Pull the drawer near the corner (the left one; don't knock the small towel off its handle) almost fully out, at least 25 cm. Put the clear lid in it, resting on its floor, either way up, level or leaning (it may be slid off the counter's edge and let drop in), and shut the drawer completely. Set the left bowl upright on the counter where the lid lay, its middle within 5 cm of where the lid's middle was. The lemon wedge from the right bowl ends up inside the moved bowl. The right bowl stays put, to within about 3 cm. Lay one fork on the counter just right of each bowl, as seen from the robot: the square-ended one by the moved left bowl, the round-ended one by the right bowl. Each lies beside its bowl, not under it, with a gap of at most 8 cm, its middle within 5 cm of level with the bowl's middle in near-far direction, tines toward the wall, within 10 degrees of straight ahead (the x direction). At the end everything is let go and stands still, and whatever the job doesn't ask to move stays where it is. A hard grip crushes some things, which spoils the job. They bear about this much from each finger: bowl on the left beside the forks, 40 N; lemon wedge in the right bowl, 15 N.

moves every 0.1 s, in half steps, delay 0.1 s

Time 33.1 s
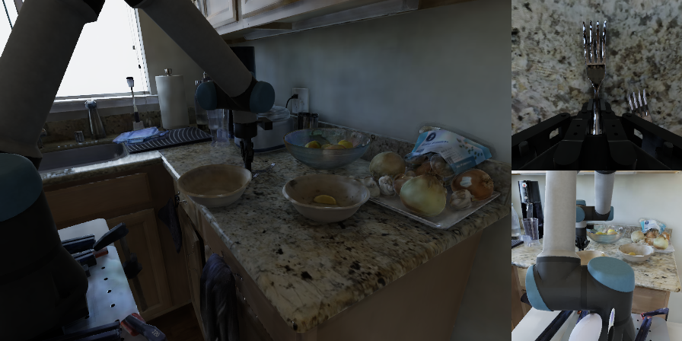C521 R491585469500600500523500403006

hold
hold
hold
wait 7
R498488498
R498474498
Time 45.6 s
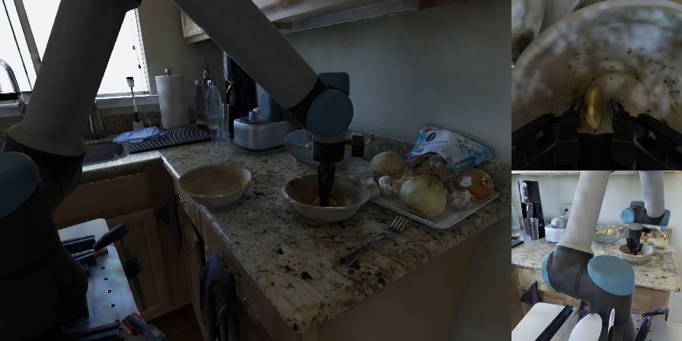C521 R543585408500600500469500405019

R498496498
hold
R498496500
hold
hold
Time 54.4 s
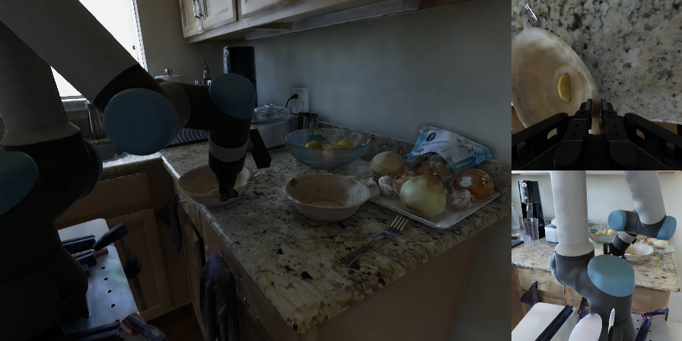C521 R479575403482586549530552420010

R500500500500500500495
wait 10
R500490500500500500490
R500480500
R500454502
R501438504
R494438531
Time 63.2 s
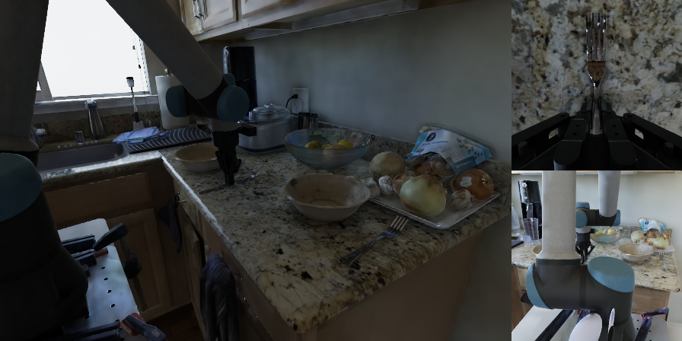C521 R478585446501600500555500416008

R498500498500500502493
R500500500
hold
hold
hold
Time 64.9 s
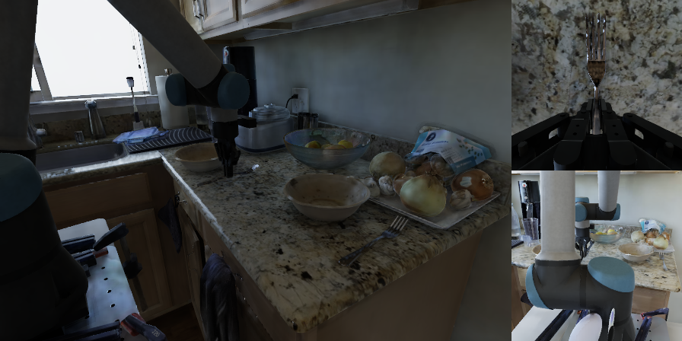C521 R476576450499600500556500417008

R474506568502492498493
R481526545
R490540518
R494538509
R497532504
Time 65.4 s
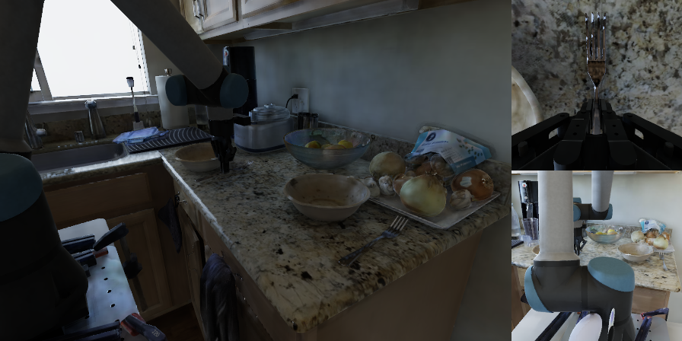C521 R473582457500600500558500418008

R498530502
R496518501
R496510501
R496502501500498500515
R496502501500498500515
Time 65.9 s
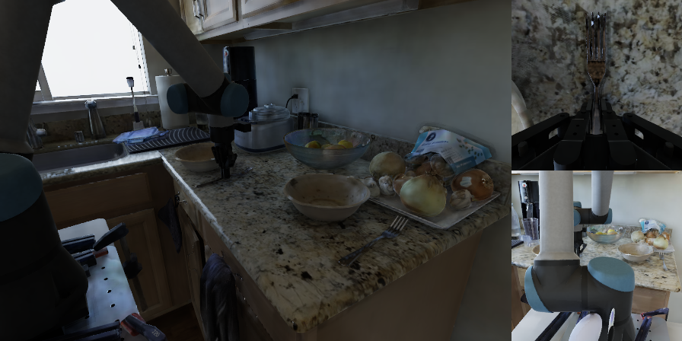C521 R473585457500600500558500418008

R496500501500500500515
R496500501500500500506
hold
hold
hold
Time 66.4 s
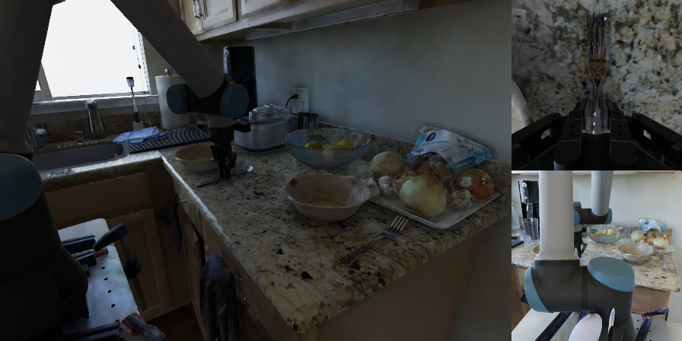C521 R473585458500600500558500419022

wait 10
R500486500
R500474500
R502438500500500500523
R502410500500500498523
R502388502500500498523
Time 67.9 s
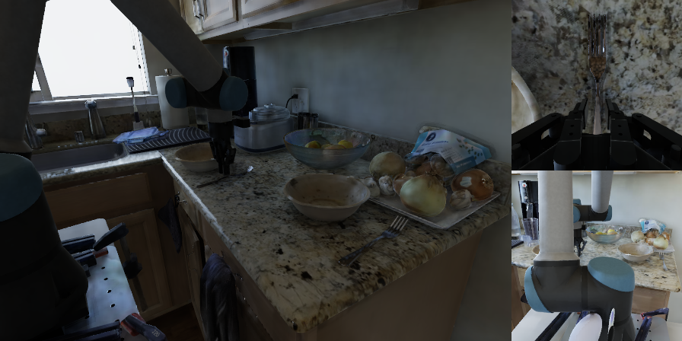C521 R473574457500600500558500419039

R502388502500500498511
R504414503
R504440501
R504474501
R504486501
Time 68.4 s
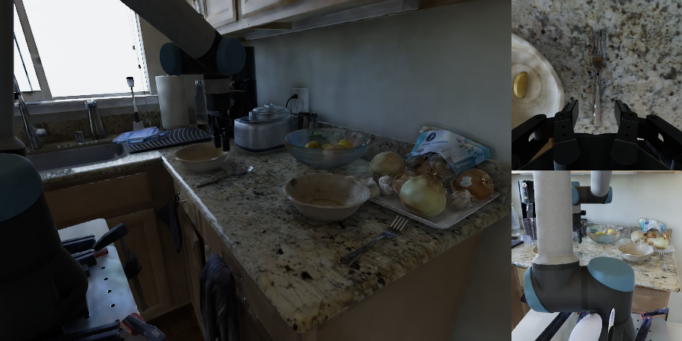C521 R473560457500600500558500419045

R504494501
R504494501
R504496501
hold
hold
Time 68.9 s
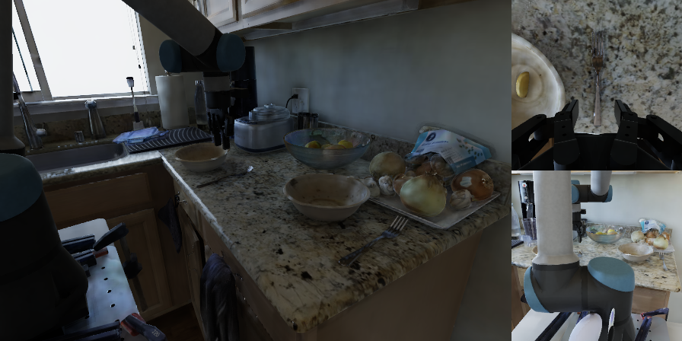C521 R473559458500600500558500419045

hold
hold
hold
hold
hold
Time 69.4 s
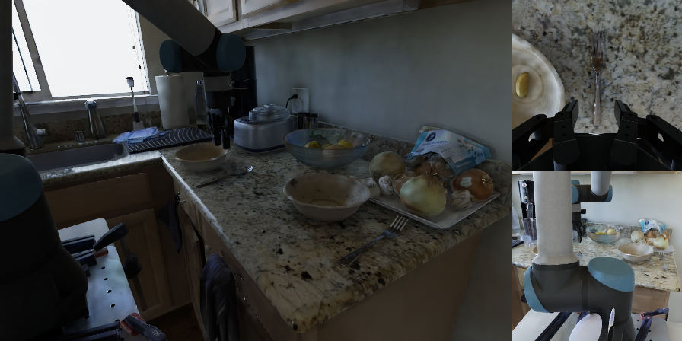C521 R473559458500600500558500419045

hold
hold
hold
hold
hold
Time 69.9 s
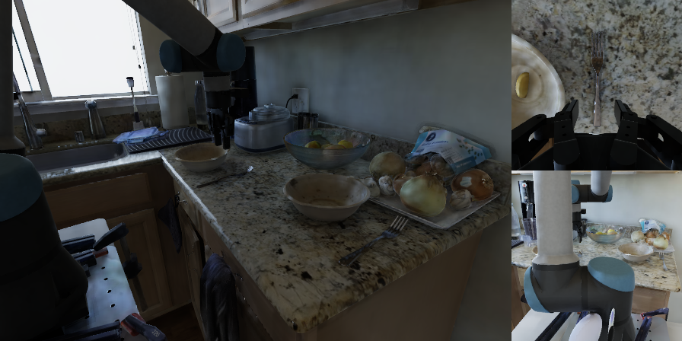C521 R473559458500600500558500419045

done
